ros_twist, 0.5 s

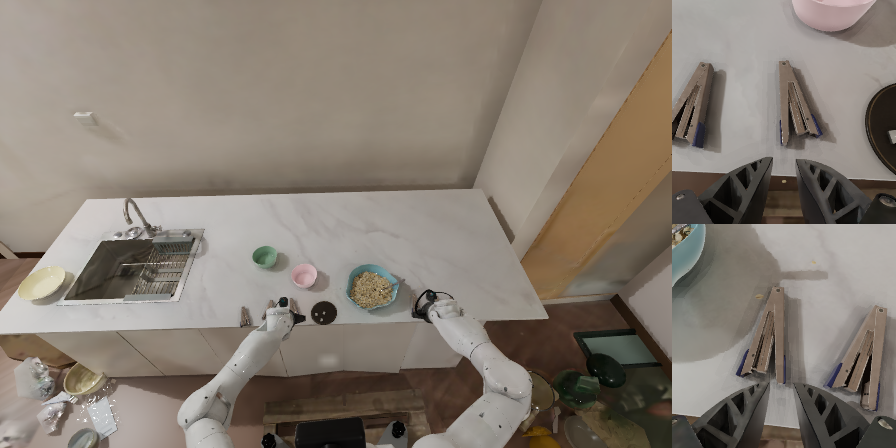R 572 -401 41, 53 3 -85, 6 -100 0, 16. L 578 149 55, 53 -2 -85, -2 -100 1, 16. Camera -65 -10 1250, 69 -4 -72, -8 -100 -2

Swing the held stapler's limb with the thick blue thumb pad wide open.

right_twist: {linear: {x: 0.005, y: -0.002, z: -0.025}, angular: {x: 0.00, y: 0.00, z: 0.00}}
right_gripper: {position: 0.015}
left_twist: {linear: {x: 0.000, y: 0.000, z: 0.000}, angular: {x: 0.00, y: 0.00, z: 0.00}}
left_gripper: {position: 0.014}
